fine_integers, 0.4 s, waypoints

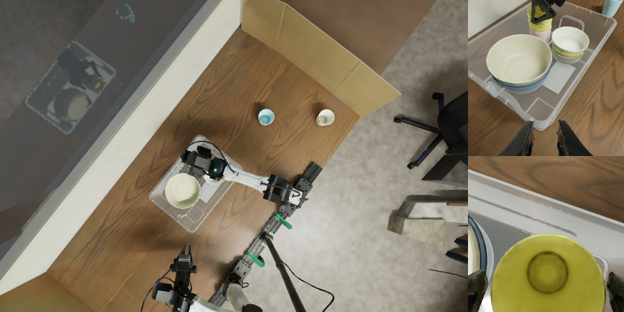R 501 -93 144, 52 18 -84, 32 -95 0, 90. L 281 208 260, 48 -73 -49, -83 -55 1, 20. Camera 307 -146 1443, 5 -6 -100, -79 -61 0
50052,-9339,14444,-28809,-4751,-8616,9005,28081,20784,25988,20867,-11110,12063,2014

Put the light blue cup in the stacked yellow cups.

50120,-11884,20175,-29030,-3957,-8801,9026,28087,20784,25997,20849,-11130,12083,2032
